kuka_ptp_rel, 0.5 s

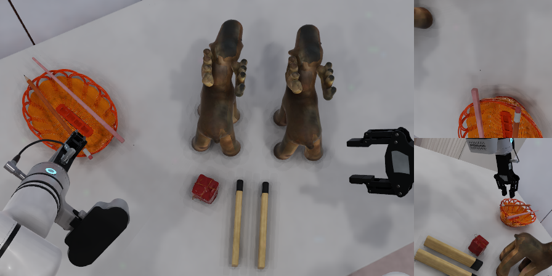R joints -25 94 -83 -98 -74 -69 60, 261 -224 184, 55 67 -49, 81 -30 50, 45. L joints -48 -88 142 73 138 36 -84, 500 125 95, 55 -26 -79, -22 87 -44, 27. Camera 141 74 1002, 29 -15 -95, -46 -89 0

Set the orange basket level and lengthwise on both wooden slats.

R: GRIP(45.5)
L: PTP_REL {A1 2.11, A2 -1.46, A3 -0.97, A4 -4.84, A5 2.65, A6 -3.11, A7 -1.10}
